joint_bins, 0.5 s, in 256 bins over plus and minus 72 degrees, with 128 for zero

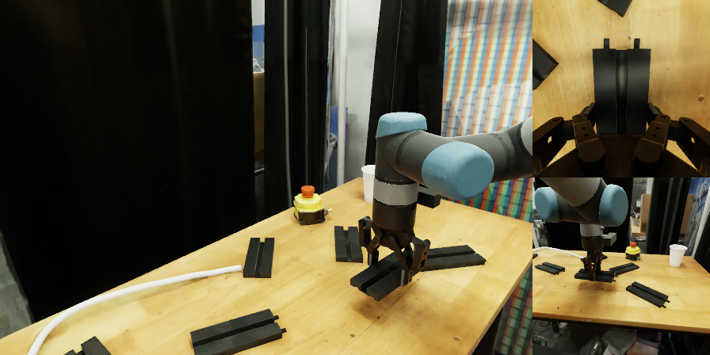R joints -199 -89 126 -127 -90 67, 439 -9 64, -1 0 -100, -100 -7 1, 60. Camera 89 487 477, 79 -50 -35, -55 -83 -5

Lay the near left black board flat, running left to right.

131 134 127 122 128 135 60
